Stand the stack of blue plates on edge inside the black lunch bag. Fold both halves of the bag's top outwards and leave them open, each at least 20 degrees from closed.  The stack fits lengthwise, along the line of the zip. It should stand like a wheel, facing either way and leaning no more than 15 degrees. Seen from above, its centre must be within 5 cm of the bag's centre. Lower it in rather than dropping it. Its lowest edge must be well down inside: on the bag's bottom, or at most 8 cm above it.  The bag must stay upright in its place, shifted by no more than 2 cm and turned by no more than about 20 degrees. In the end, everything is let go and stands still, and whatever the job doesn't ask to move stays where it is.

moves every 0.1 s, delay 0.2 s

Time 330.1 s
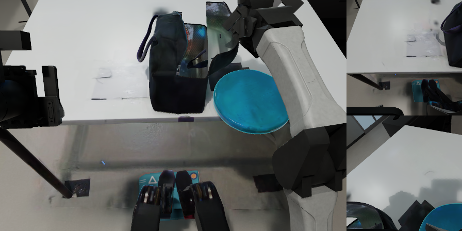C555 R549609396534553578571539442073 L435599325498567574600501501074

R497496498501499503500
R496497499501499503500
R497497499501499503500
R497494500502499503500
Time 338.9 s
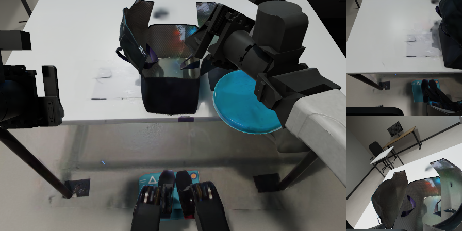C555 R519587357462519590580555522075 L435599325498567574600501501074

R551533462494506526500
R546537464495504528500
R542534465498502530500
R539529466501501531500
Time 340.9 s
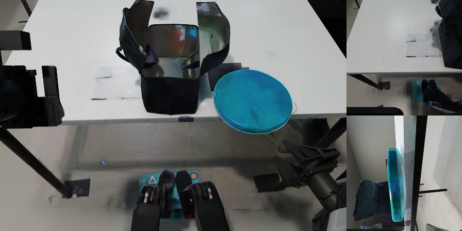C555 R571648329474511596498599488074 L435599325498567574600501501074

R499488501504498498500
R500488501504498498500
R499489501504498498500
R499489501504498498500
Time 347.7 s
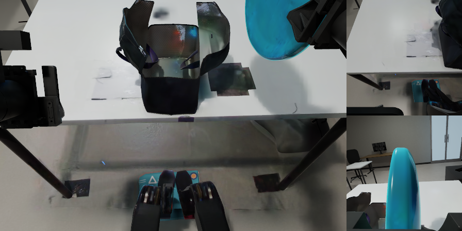C555 R555561352482505598598509518038 L435599325498567574600501501074

R507483495505503495490
R504477496507502496490
R503473496509502497490
R503470496510501497490
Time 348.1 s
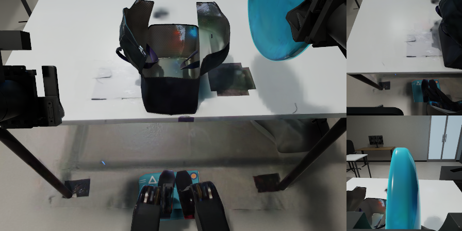C555 R556564352484511598599505516038 L435599325498567574600501501074

R503469496510501498490
R502469496510501498490
R501469496510501498490
R501469496510501498490
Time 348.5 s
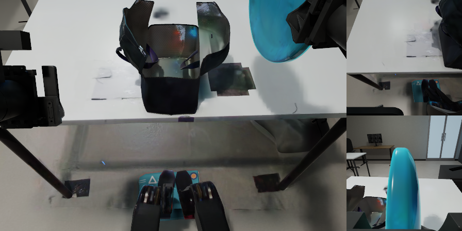C555 R556564352485512598599505515038 L435599325498567574600501501074

R502468496511501498490
R502468496511500498490
R502468496511500498490
R501468496511500498490
R500468496511500498490
R500468496511500498490
R500468496511500498490
R501468496511500498490
R501468496511500498490
R501468496511500498490
R500468496511500498490
R500468496511500498490
R500468496510500498490
R501468496510500498490
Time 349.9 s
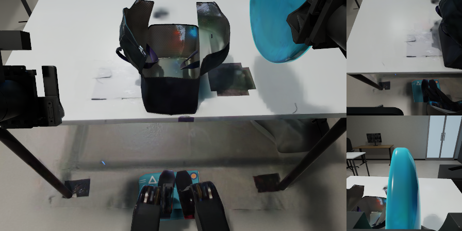C555 R556564352485512598599504514038 L435599325498567574600501501074

R501469496510500499490
R501472496509500499490
R500475496509500499490
R500475496509500499490
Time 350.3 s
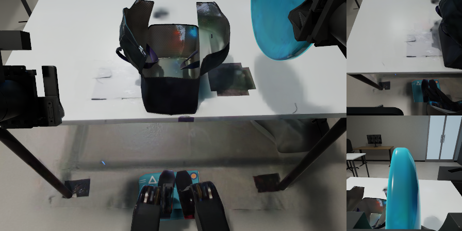C555 R556563352485510598599503515038 L435599325498567574600501501074

R478472505508502499490
R456468513508505499490
R439465520508507499490
R435467522507508499490
R447471522505513500490
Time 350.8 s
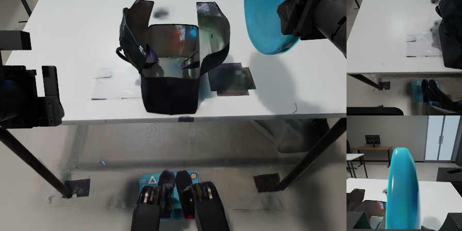C555 R542560357484509598599501516038 L435599325498567574600501501074

R456473523504516500490
R462483523503517500490
R463491521502516501490
R464508520500514501490
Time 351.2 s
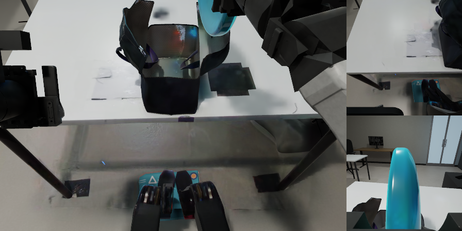C555 R521556365488508599599499512038 L435599325498567574600501501074

R464520521498513501490
R469531519497511501490
R473536518497510502490
R485538512496508503490
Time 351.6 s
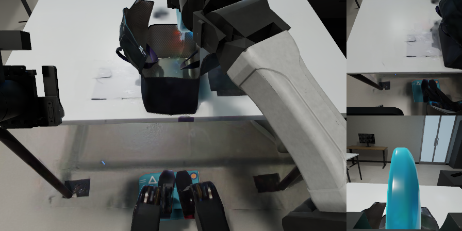C555 R503564375499511599600497502038 L435599325498567574600501501074

R493536508497507504490
R501534505498505505490
R503535504499504505490
R505525501501503506490
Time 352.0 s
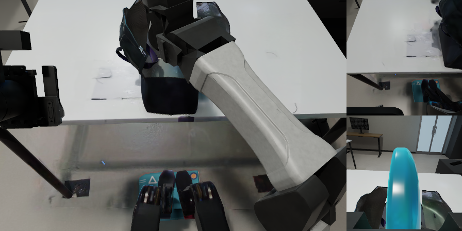C555 R498585378503523597600493498038 L435599325498567574600501501074

R506508500505503508490
R507488501509503510490
R507481500510502511490
R508489500508502508490
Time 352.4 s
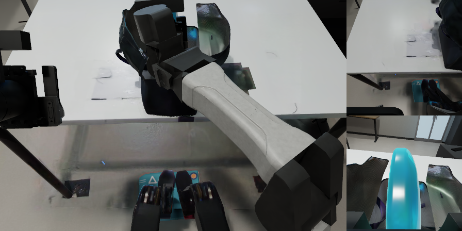C555 R498603378505530595600491497038 L435599325498567574600501501074

R508493500507502507490
R508496500505502505490
R509500500504501504490
R509499499502501503490
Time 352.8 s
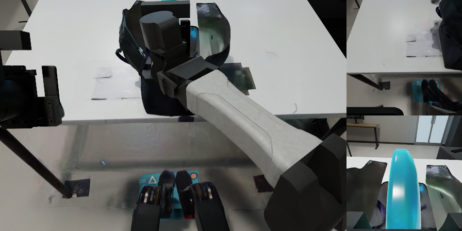C555 R498604379505525597600496496038 L435599325498567574600501501074

R509498498
R508497498
R508497498
R508497498
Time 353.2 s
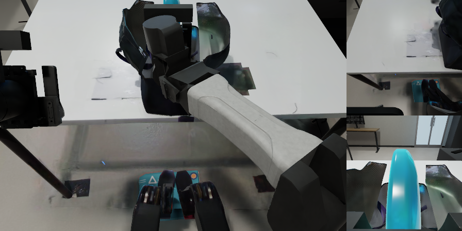C555 R499604379504524597600498496038 L435599325498567574600501501074

R508497498
R508497498
R508498497
R507497497
R506497498
R505497498
R505497498
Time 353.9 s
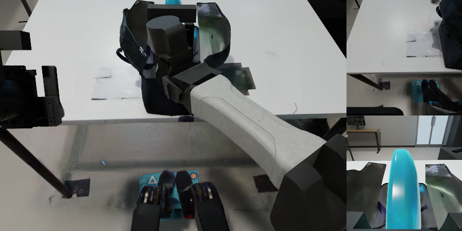C555 R499604379503524597600500497038 L435599325498567574600501501074

R505497498
R505497498
R505497498
R505497498
R504498498
R504498498
R502498499
R501498499
R501498499
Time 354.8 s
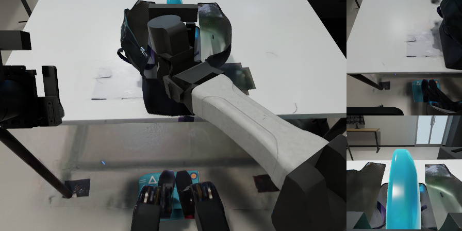C555 R500604379504524597600500496038 L435599325498567574600501501074

R501498499
R501498499
R501498499
R501498499
R501498499501501499521
R501498499501501499521
R500498499501501500520
R497501500
R494507501
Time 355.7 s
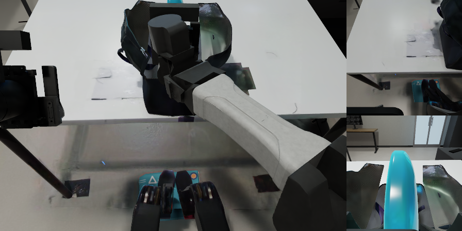C555 R502602378507523597600499493059 L435599325498567574600501501074

R492511502498497499500
R492512502498497499500
R491511502498497499500
R491509491498497499500
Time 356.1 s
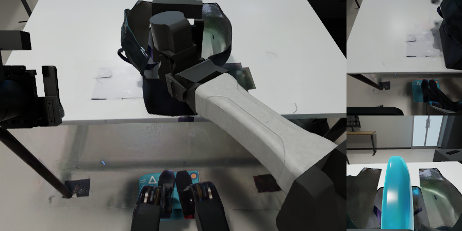C555 R503601378508522597600500492058 L435599325498567574600501501074

R490507480498497499500
R490503463498497499500
R488498452499497500500
R493495449498493500500
R501495451497490501500
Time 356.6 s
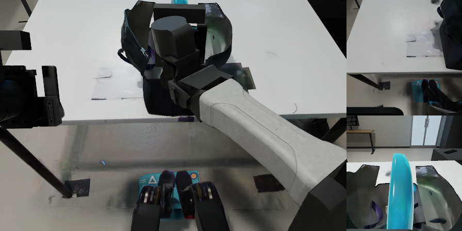C555 R504599369509522597600498492058 L435599325498567574600501501074

R522497463493482500506
R538501473490475498506
R548504479487468496509
R547508479486463495505
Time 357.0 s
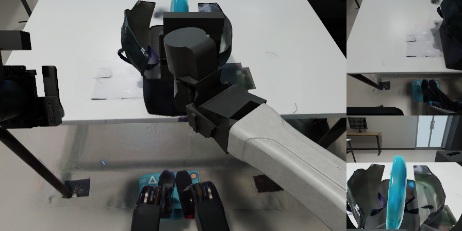C555 R513591355499522597600500501064 L435599325498567574600501501074

R537513475484458494509
R530518472482454494506
R506525477483461495500
R484522482486470498500
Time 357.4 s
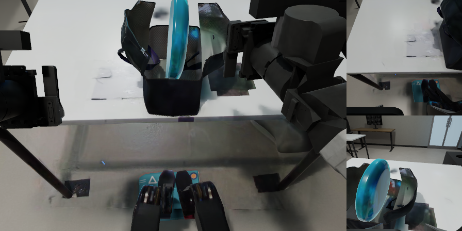C555 R539585350479529593597498522073 L435599325498567574600501501074

R468520487490477500500
R470517492492483501500
R479514498494488501500
R483512500495491501500
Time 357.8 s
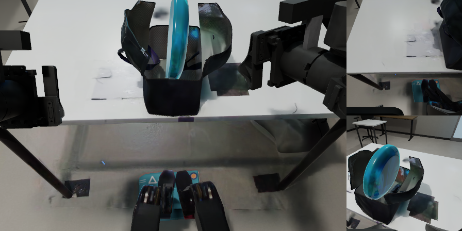C555 R540587345464537586592499539073 L435599325498567574600501501074

R485511502495492501500
R486511502496493501500
R486510502496493501500
R486510503496493501500
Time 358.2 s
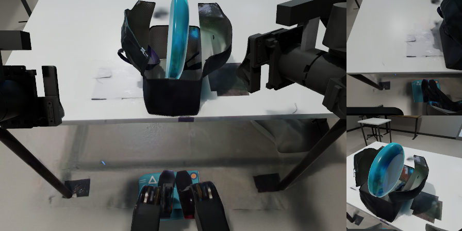C555 R539588344462537585591499541073 L435599325498567574600501501074

R486510503496493501500
R487510503496494501500
R487510503496494501500
R487510503496494501500
R487510503496494501500
R487510503496494501500
R487510503496494501500
R488510503496494501500
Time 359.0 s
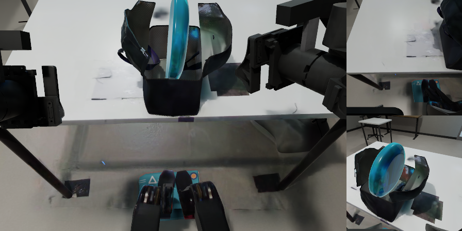C555 R539588344461537584591499542073 L435599325498567574600501501074

R491510503496496500500
R495507501497498500500
R498502500
R498500501
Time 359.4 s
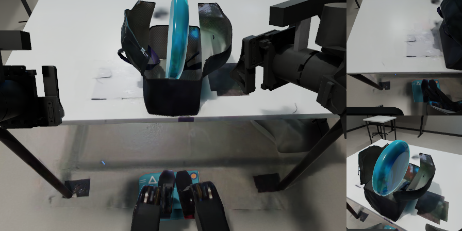C555 R537590345458539582589501546073 L435599325498567574600501501074

R498500501
R498501501
R498502501
R498502501
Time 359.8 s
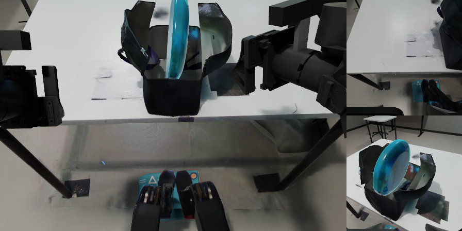C555 R536590345457540581589502546073 L435599325498567574600501501074

R499502501
R499502501
R499502501
R499502501
R499502501
R499502501
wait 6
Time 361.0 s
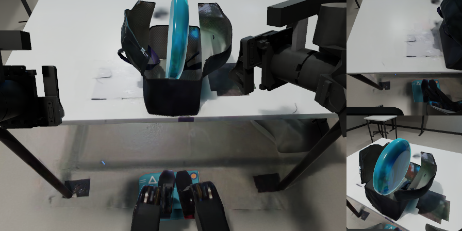C555 R536590345457540581589502546073 L435599325498567574600501501074

hold
hold
hold
hold
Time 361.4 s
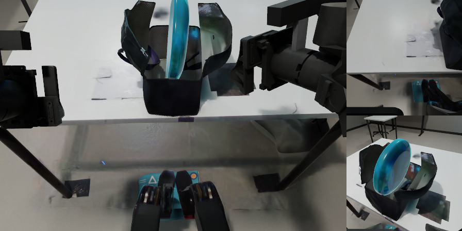C555 R536590345457540581589502546073 L435599325498567574600501501074

done
